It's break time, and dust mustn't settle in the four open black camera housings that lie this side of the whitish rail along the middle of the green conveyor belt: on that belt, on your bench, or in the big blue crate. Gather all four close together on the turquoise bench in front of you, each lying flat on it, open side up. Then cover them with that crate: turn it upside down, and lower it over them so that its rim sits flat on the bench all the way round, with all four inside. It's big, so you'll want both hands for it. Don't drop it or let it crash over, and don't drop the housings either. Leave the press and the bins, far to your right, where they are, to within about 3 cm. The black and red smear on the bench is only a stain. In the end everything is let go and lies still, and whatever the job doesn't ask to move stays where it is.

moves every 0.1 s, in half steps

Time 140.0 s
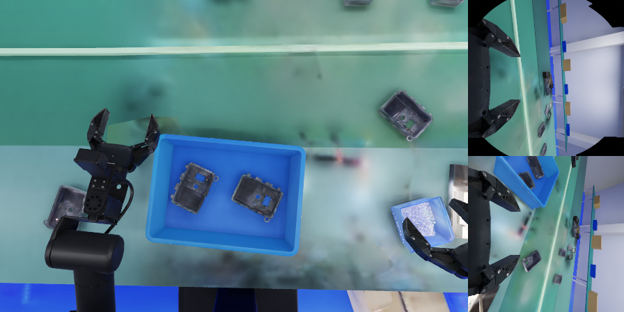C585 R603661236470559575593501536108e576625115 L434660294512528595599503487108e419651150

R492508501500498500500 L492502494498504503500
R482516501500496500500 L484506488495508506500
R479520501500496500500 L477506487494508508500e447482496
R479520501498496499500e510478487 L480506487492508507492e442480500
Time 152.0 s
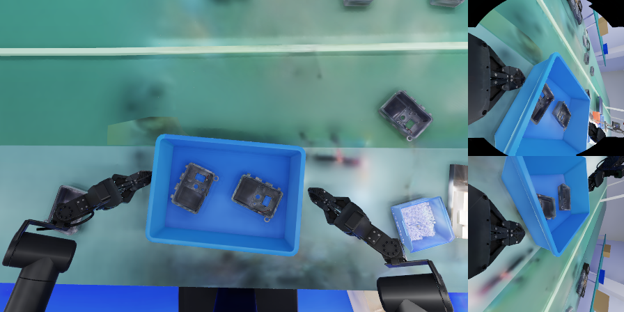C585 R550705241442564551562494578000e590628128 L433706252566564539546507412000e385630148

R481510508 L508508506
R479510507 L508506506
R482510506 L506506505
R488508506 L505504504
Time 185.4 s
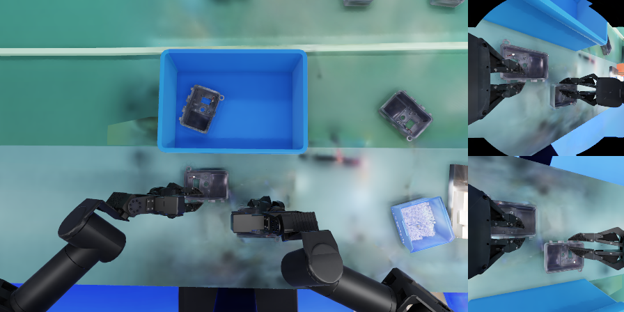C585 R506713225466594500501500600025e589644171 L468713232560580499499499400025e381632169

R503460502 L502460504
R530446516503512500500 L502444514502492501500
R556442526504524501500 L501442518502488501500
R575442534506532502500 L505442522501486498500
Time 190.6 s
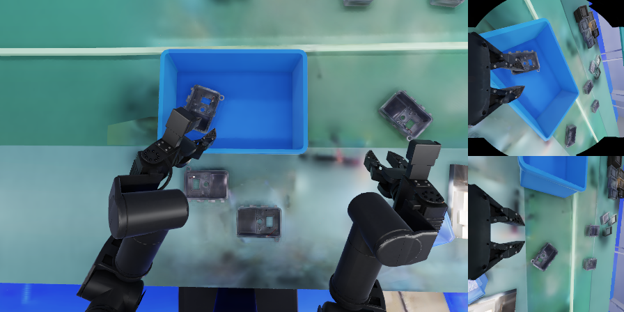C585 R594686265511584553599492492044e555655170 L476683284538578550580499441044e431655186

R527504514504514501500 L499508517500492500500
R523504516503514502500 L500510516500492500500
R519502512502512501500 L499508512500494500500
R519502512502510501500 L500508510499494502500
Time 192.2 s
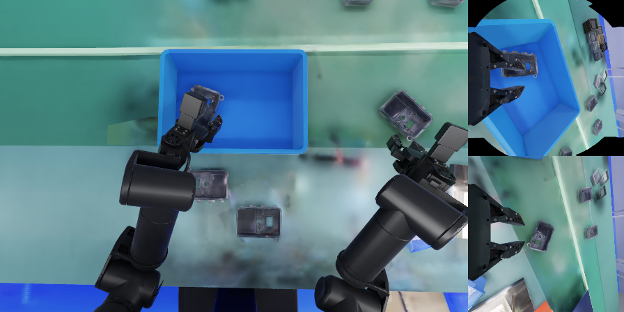C585 R614692274528581551590495457044e554654183 L478692294527580554590499456044e440653191

R525504510503514502500 L496510512499494502500
R528504509502512501500 L497510510498494503500
R527504511502512501500 L497510510496496502500
R526504515502512501500 L496508512497496500500
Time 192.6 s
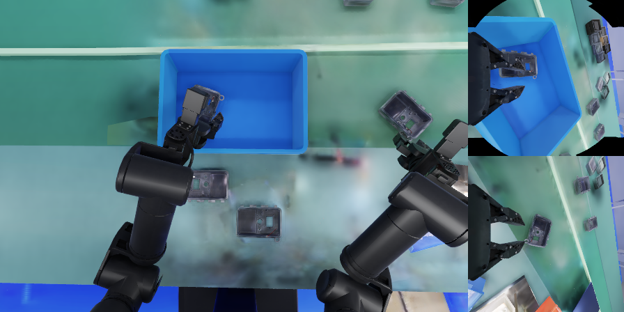C585 R619694275532581549586496449044e555654187 L479694296525581553591499459044e440653194

R527504514502512501500 L494508511499494502500
R520502513504508501500 L495506509499494502500
R521502512504508501500 L497504508
R525506510502510501500 L495504506497498500500
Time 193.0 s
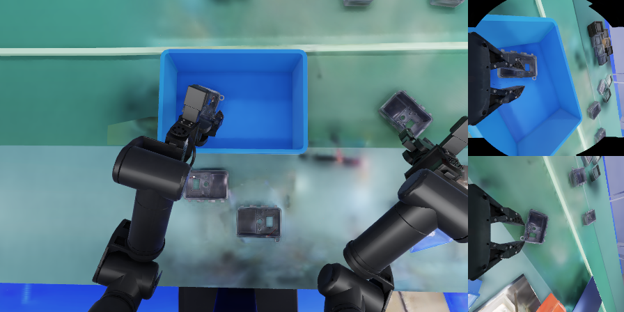C585 R624696278535581548582497444044e556653190 L478695298523582553592500461044e440652196

R523504513502510501500 L498504503497498500500
R520502513502508501500 L496504505498496503500
R520502510502508501500 L496504505
R518502509503508500500 L496502505
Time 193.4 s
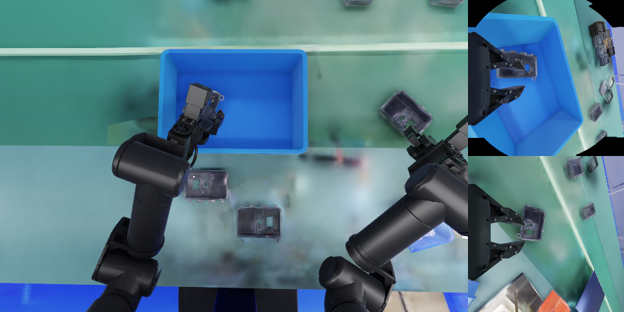C585 R628697279538580546579498439044e556652193 L479696298521582552593500462044e440652198

R515502510503506500500 L498502503
R515502507500506500500 L496502502497498500500e474494517
R514500508 L496502502e474494517
R511498509502504501500 L481500508
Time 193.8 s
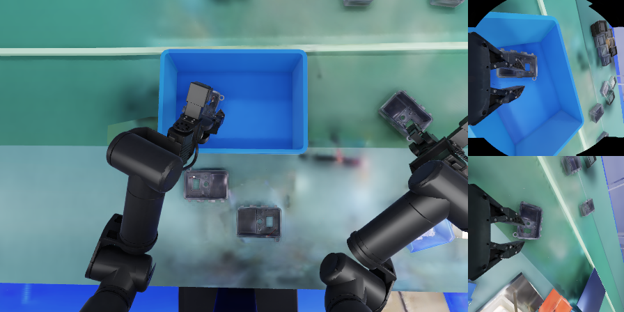C585 R631698281539580545577499436044e556651195 L479696299521583551593499462044e437651200

R509498505 L495500503
R511498506503504500500 L492502504499498502500
R511500506e514500496 L496504502
R508500506e515500497 L493502505
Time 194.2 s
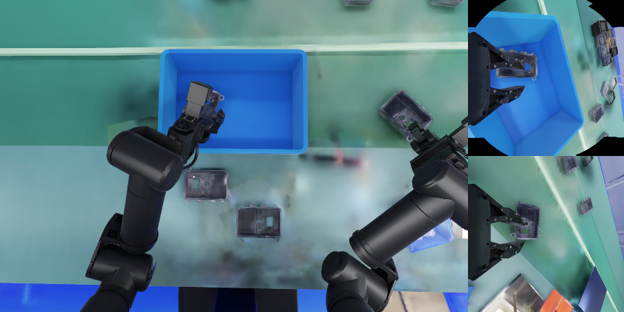C585 R632698282539580545575500434044e557650196 L479697299521583551593499463044e437651200

R513500500498504499500 L495502503499498502500e480494515
R510500503 L495502503e476492517
R508498506e510498500 L485502509498496503500
R511498506501504498500e514500496 L493500505
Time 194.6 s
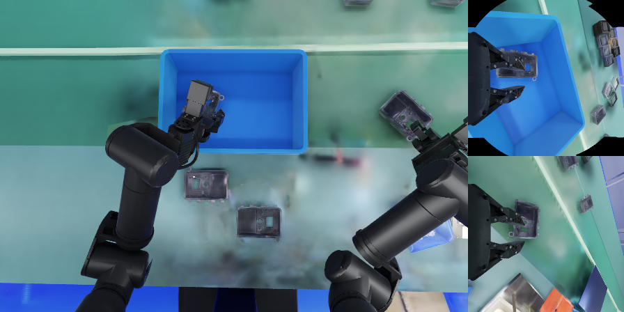C585 R633699283541580544574500433044e559650196 L479697299520584550593499464044e435650202

R514500501 L496500505
R510502500500502500500 L495502503e476492514
R512500501502502501500 L495502503e475492516
R511498506502504501500 L492504504498498503500
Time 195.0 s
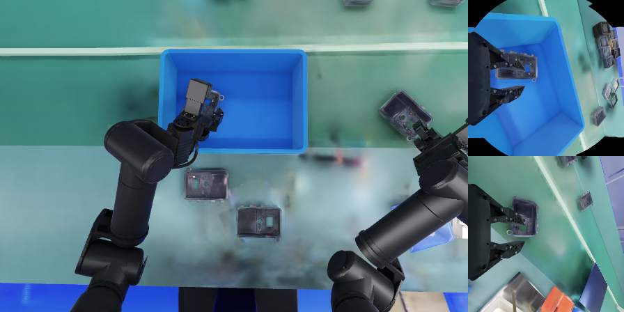C585 R635699282541580543572500431044e560650196 L478698300519584550593500464044e433649203

R508498506
R503496505e512500494
R503498502e512502491 Le483494509
R508498496 Le484496508
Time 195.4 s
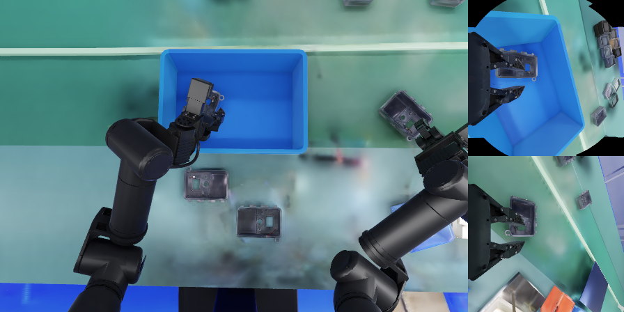C585 R636699283542580543572501430045e562650196 L478697300519585550594499465044e432649204

L496502502
hold
R498498503 L504500498
hold
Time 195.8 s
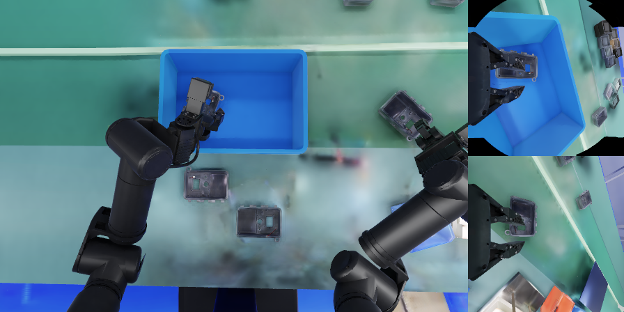C585 R636699283542580543572500430045e562650196 L478698300519585549594500465044e432648204

hold
hold
hold
hold
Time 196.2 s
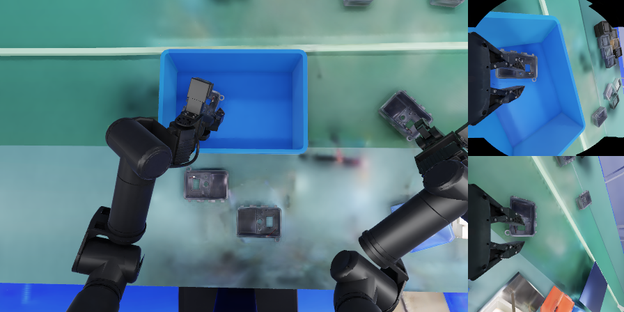C585 R636699283542580543572500430045e562650196 L478698300519585549594500465044e431648205

R504510501 L502512504
R508522503 L502522507
R508530503 L502528504
R505530504 L503528505e474492510
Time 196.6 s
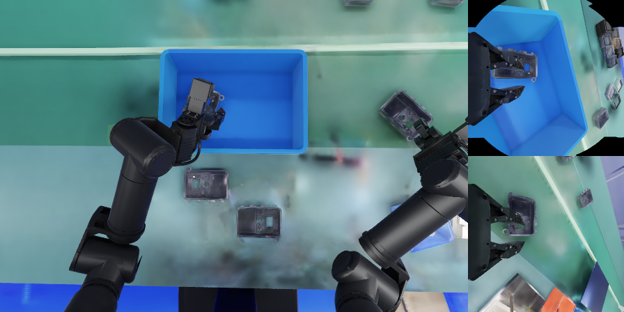C585 R638703284542580543572500430045e563650196 L479702301519585550594499465044e430648205

R506528505e520502485 L503528505e470490512
R506528505e524500483 L497530508
R514530496 L505528507
R507532501 L505530507
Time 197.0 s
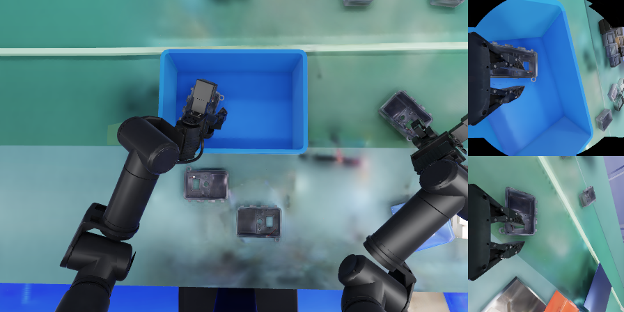C585 R639708285542580543572500430045e566649194 L480707303519585550594499465044e426646207

R506530505 L502530507e482490514
R503518502 L500518503e479488514
R505516504500500500485e520498488 L496518505500500503485
R508522506501500498485e526498487 L505522507502500501485
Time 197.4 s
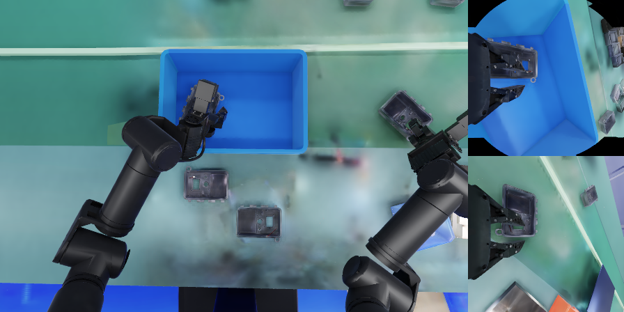C585 R640712286542580544572501430038e568649193 L480712304519585550594500465037e424645209

R511524496497500498489 L504520501500500500489
R500514497497500500466 L506508499498500499466
R502500501500500500468 L503500500500500500469e494494508
R502498501503500500479 L503498500500500500480e492494507
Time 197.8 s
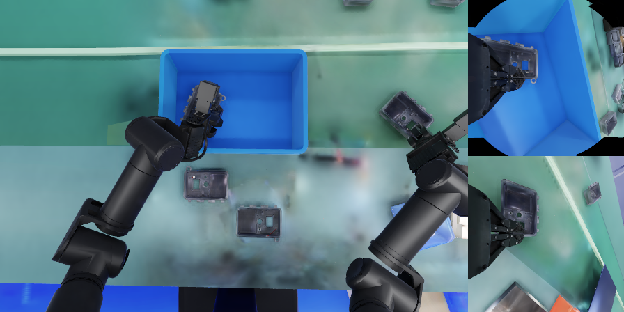C585 R641715286542580543572500430004e570649193 L481713304519585550594500465004e424645209

hold
hold
hold
R499488502 L501488498
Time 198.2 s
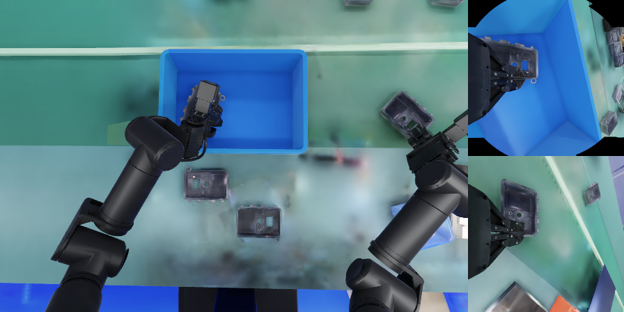C585 R641714286542580543572500430004e570649192 L481713304518585549594500465004e424644210

R500474500 L501478498
R502458501 L502458504
R503446502e516494500 L502444504
R502442504e520494500 L504438508
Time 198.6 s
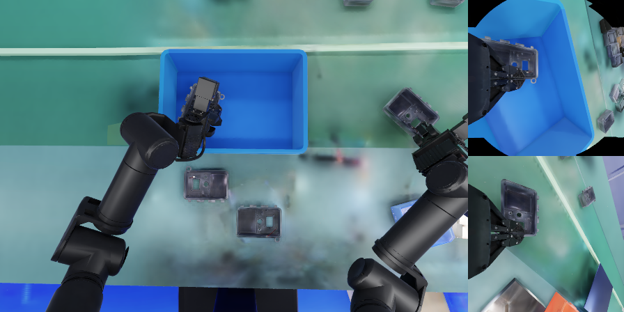C585 R640706286541580544572501430004e571649193 L480706303518585549594500465004e424644210

R510446497 L502442507e485484519
R504472498 L502464504e482486516
R504486501 L494488508
L502498501
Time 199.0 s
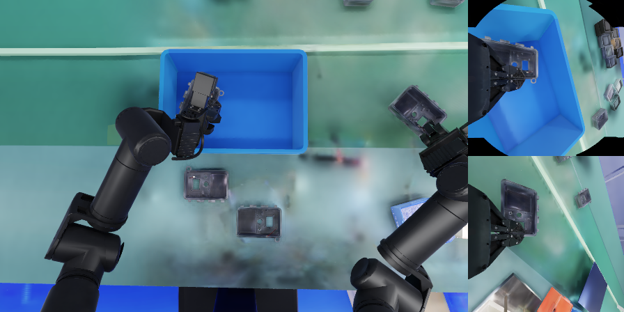C585 R641701286542580544572500430004e572648192 L480700304518585549594500465004e422642212

hold
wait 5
R486488489500496500497 L499488494500504500496
R471476479500492500497 L500476490500506500496
R451462459498484499497 L498456486500510500496
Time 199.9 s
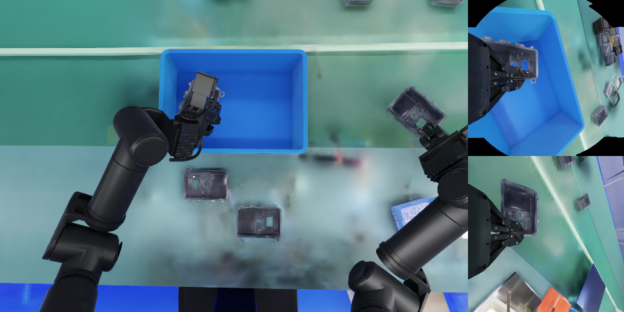C585 R636697283540580546575500434004e571649189 L481697302520585548592500462004e420641213

R437452448498480499497 L499444482501512498496e464480513
R432446441500476500497e505512432 L496436482503514500496e456474517
R429444441500474500497e538500416 L493438479503516502496
R442444434498474496497 L501438463502518501496
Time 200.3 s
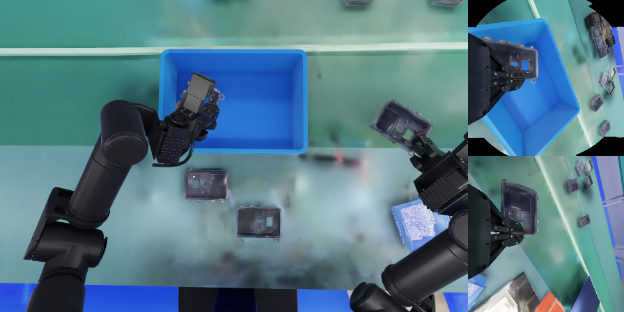C585 R620685274530580553586502448004e574651176 L481685296525585546588500452004e414638215

R439444432498472496497 L500438449502520501496
R458466444495478496497e556474422 L498460458501516498496e450476502
R483492464495488496497e541478445 L496484469501510498496e442470503
R483502476497492498497 L491492473502510504496
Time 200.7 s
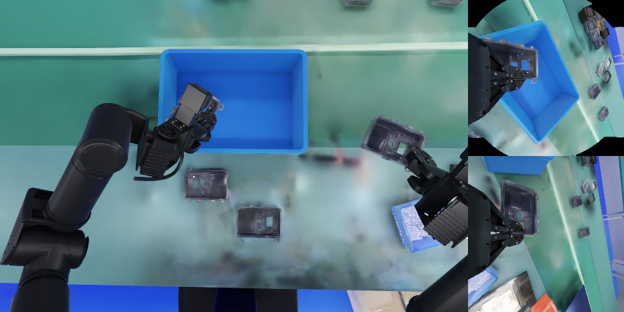C585 R612678265524580556592500460004e584647163 L480678288530585543582500443004e406634215

R476500479498490499497 L502490471500510500496
R476498481500490500497e528478458 L500490474500508500496
R479496481500490500497e537472453 L500490472500508500496e460472502
R479500475497490498497 L498492470500510500496e453464504
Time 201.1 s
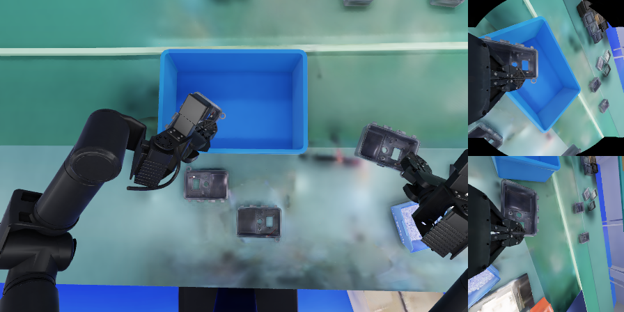C585 R607677262520579558594500466004e588643156 L481676282533585541579499438004e401631214

R479502481497492500497 L495492478500508503496
R481506485497492500497e529472464 L501496476502508501496
R480508484498492499497e534464453 L501498473502510501496e470478496
R476514476497490498497 L499502466500510500496e465474496
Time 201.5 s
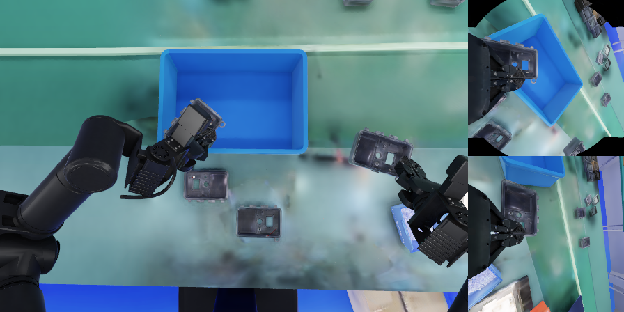C585 R603677259517579558596500472004e592639149 L480675277535585539575500434004e396627214

R475516477497490500497 L498500470500508500496
R476514481499492502497e520468462 L501502470500510500496
R476512481500492500497e524464460 L502502468500510500496
R473516476497490498497 L498502468500510500496e477480494
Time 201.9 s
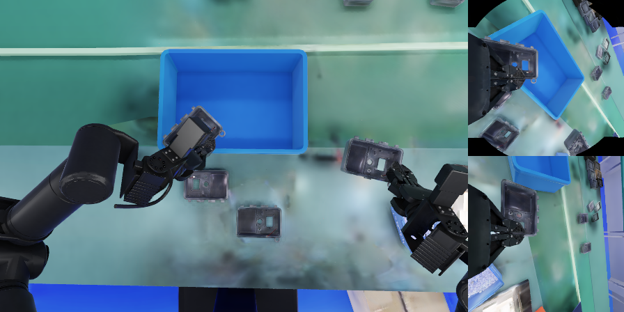C585 R599679256514579559597500477004e594634143 L481675271538585537570500429004e392625212

R473514479497490500497 L499502469500510500496e472476496
R474512485499490502497 L497502472500508503496
R474512485500492500497e507482478 L502500468500510500496
R471512485499492502497e506482479 L501500470500510500496
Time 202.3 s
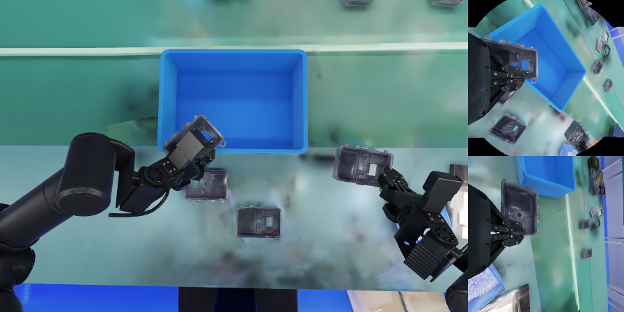C585 R594681253510579560599500483004e595631139 L480675265540585535566500425004e387622211

R471514482497492500497 L498502468500510500496
R474512485498492499497 L499502469500510500496e481482492
R470512486499492502497 L498502468500508500496e481480495
R471514485499492502497 L499502469500508500496
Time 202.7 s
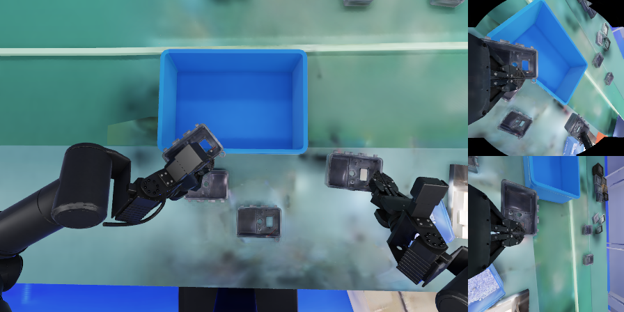C585 R589682251507580560599499489004e595630136 L480675259542585532561500421004e384619209

R473512486499492502497 L501502470500510500496
R470512486499494502497 L502502468500510500496
R469512491500496500497 L499502466499510502496
R466514491499494502497 L499504466499510502496
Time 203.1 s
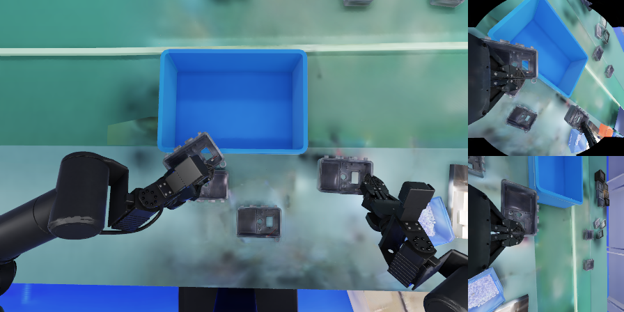C585 R583684249505580560600499493004e594629134 L480675253544585530555500417004e382618207

R468512492499494502497 L499504469500510500496
R471510492 L500504464500510500496e483484492
R469512491500494500497 L500504464499510502496e485482493
R469512491499494502497 L499502469500510500496
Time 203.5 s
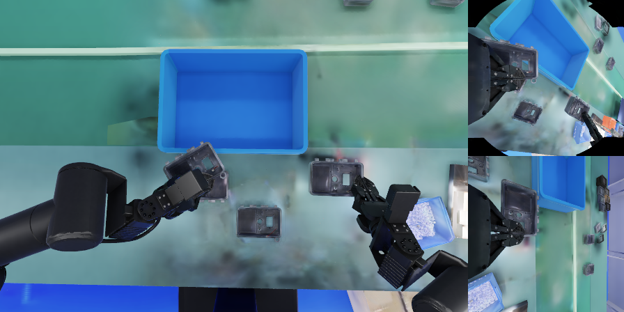C585 R578686248503580561600499496004e593629133 L480676247546585526549500413004e379616205

R467512490499494502497 L500500472500510500496
R469510494 L499504469500510500496
R467512494 L500508467500510500496
R468512498 L500510464497508500496
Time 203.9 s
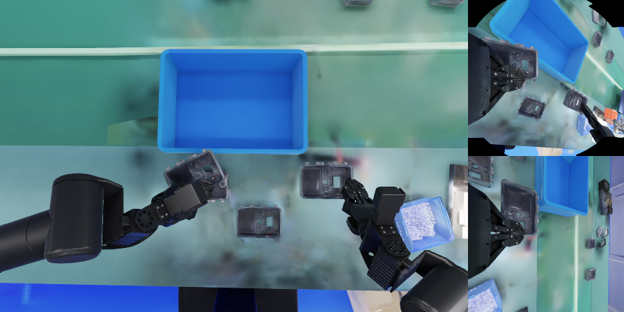C585 R572688246502580560600499498004e592630132 L480676242548585524544500410004e377614203

R468510498 L502510466497510500496
R468508498 L500508467500510500496
R467508500 L499508466500510500496
R467508500 L500510464498510499496
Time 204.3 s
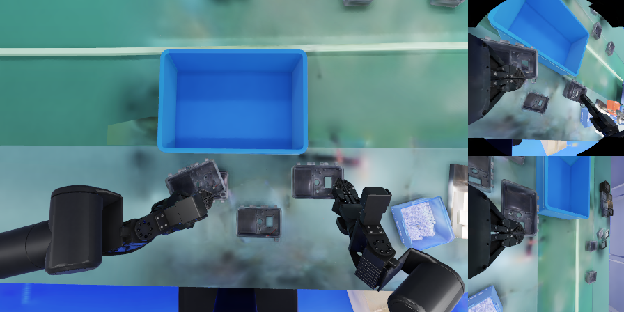C585 R567690246502580560600499498004e589632133 L480678236549585520537500407004e376614201

R468508498 L500510467498508499496
R468508498 L500514467499508502496
R468508498 L501516470499510502496
R466510498 L501518470498510499496
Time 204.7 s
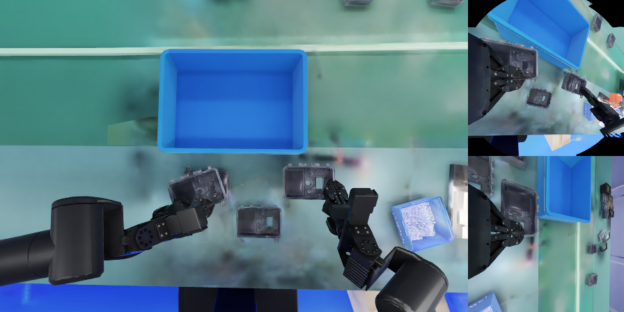C585 R561691246502580560600499498004e587634133 L480680231550585517532501405004e374613199

R466510498 L499518469498508499496
R467508497 L499520466497508500496
R468508498 L502518468497510500496
R467508500 L501518470499510502496
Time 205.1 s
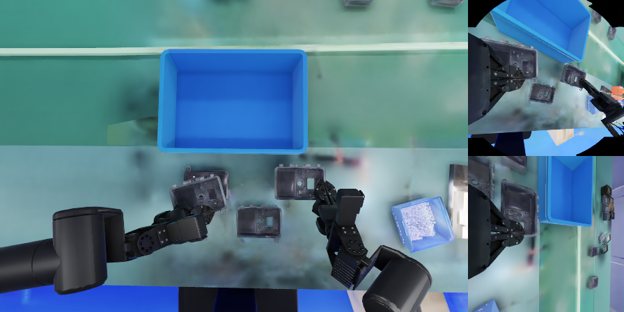C585 R555693245502580560600499498004e584636134 L479684226551585514526501403004e373613196

R468510498 L501516470500508500496
R468510498 L501518470498508499496
R470512496 L499522469497508500496
R468510498 L499522469497508500496
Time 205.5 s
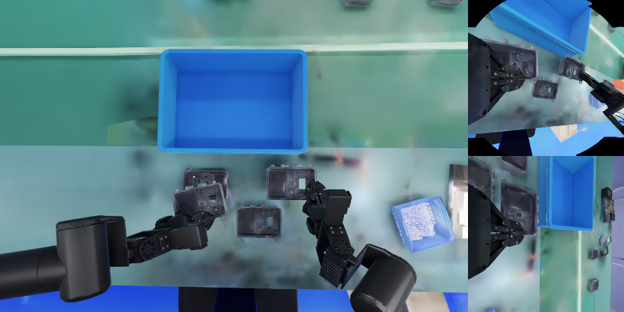C585 R550695245502580560600499498004e582638135 L479688221552585511520501402004e372613195

R468512498 L501520470498508499496
R468510498 L500520472498508499496
R467510497 L499520469497508500496
R468510498 L501522470497508500496
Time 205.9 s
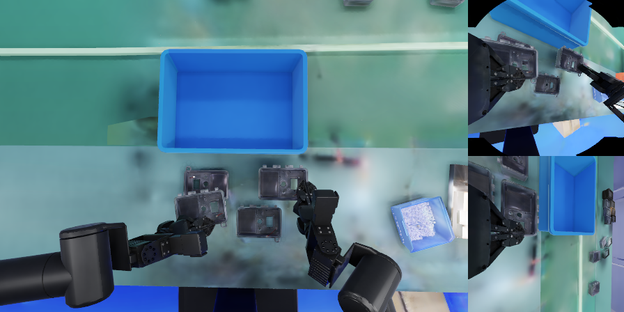C585 R544696245502580560600499498004e579640135 L479691216553585508515501401004e372612193

R468510498 L502520471497508500496
R471514498 L498524473499508502496
R471516498 L499524476500508500496
R472516496 L498524473497506500496
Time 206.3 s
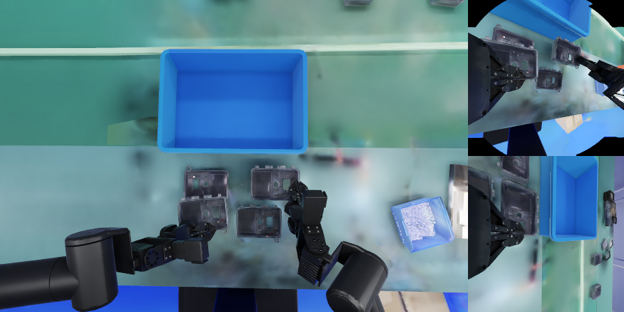C585 R539699245501580560600499498004e576642136 L479696212553585506509501400004e372613192

R472516496 L497526475497506500496
R472516496 L499526476498506499496
R470516496 L498526473497506500496
R471516498 L498524473497506500496
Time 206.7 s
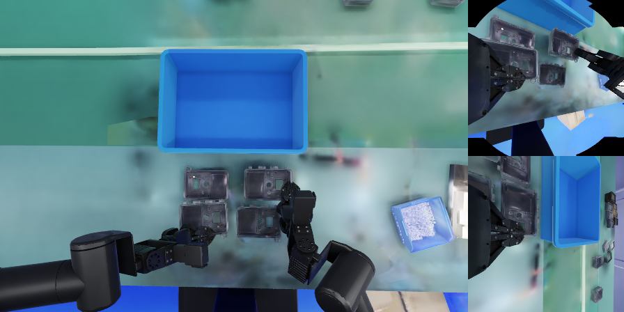C585 R534702244501580560600499498004e574643137 L479700208553585503505501400004e372614190

R474516497e501504508 L502522478500506500496
R484510498e508502509 L500516484
R490512497 L501514486497504500496
R491516498 L501516488
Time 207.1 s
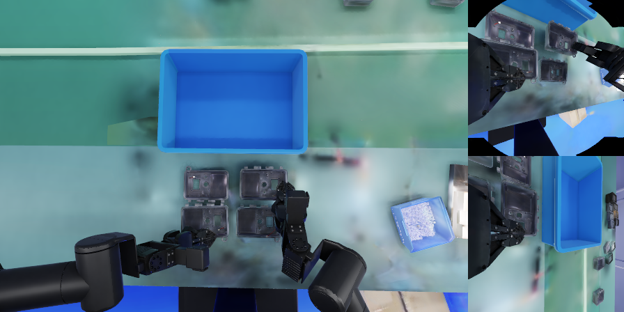C585 R532704244501580560600500498004e574644138 L479704206553585501502500400004e372615190

R492520497 L502520491
R492518497 L502518491500502500496
R494516498 L502516491
R491516498 L500516490497504500496
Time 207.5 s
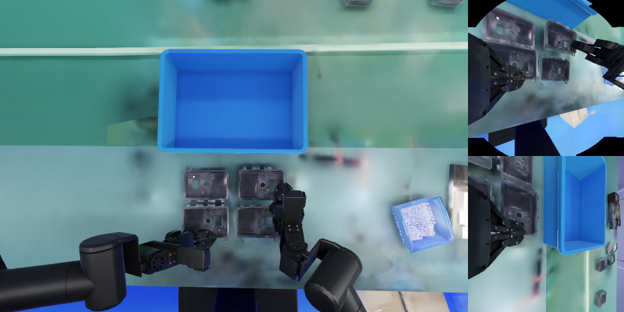C585 R531707244501580560600500498004e574644138 L479707205553585501501500400004e372616190

R493514499 L501514493
R492512497 L501512496
R494510498 L501510496
R494510498 L501510496
